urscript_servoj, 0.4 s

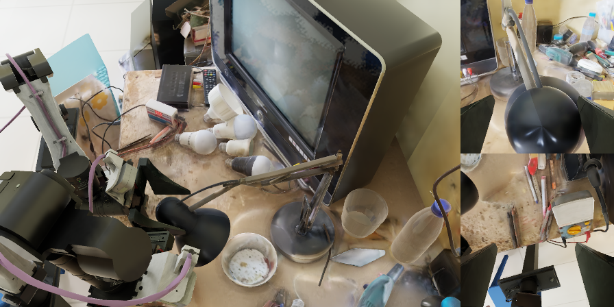R joints -27 92 115 -86 -5 -7, 280 -362 316, 45 -13 -88, -31 -95 -2, 86. L joints -65 114 66 60 -54 8, 346 -172 231, 98 -17 12, -18 -98 4, 87. Camera 390 -579 944, 8 60 -80, 99 -13 0
servoj([-0.4731, 1.6014, 2.0092, -1.5010, -0.0866, -0.1286]) # right
rq_move(3) # right
servoj([-1.1287, 1.9949, 1.1567, 1.0481, -0.9422, 0.1333]) # left
rq_move(0) # left

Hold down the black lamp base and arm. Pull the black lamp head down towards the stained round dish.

rq_move(0) # right
servoj([-1.2753, 1.7639, 1.0669, 0.9842, -1.0747, 0.1976]) # left
